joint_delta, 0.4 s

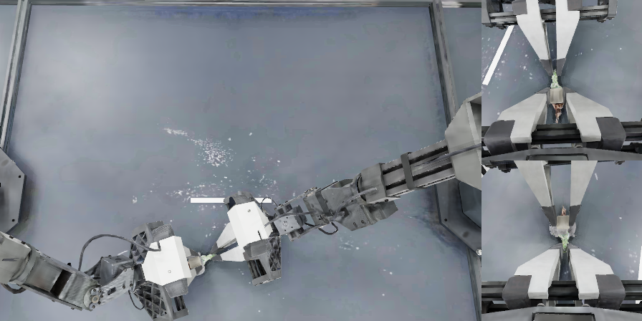R joints 4 27 34 -25 -32 16, -93 21 19, -31 79 -53, 94 34 -5, 5. L joints -30 16 38 -92 -30 56, -110 66 33, 22 -65 -72, -95 -31 -1, 16. Camera -161 -6 795, 29 -1 -96, 0 -100 1

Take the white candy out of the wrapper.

R500500500500500500495 L501488498492501509492
